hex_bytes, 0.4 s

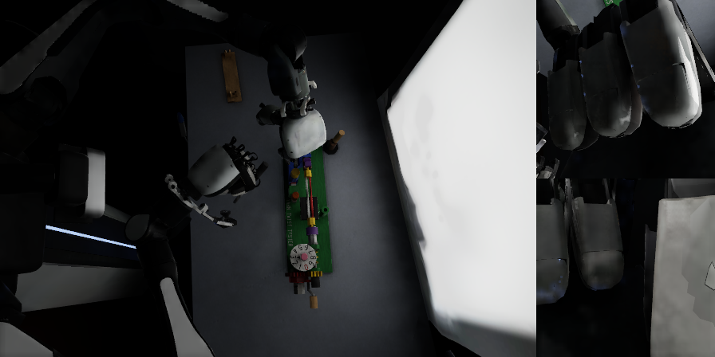R -44 653 208, 36 80 48, -58 60 -55, 7, tips 34 88 66, 35 55 71, 22 72 5, 35 72 -11, 51 70 -24. L 15 668 309, -73 68 -7, 51 48 -72, 64, tips 33 -117 75, 36 -27 77, 19 -71 12, 34 -70 -2, 41 -78 -26. Camera 866, 0 96 29, 100 0 0

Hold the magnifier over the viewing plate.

800800800800800800FFF8008008008008008008008008008008008008008008007698B37E354A2BB86CA7B8278B87E480C7597D8800800800800800800800800800
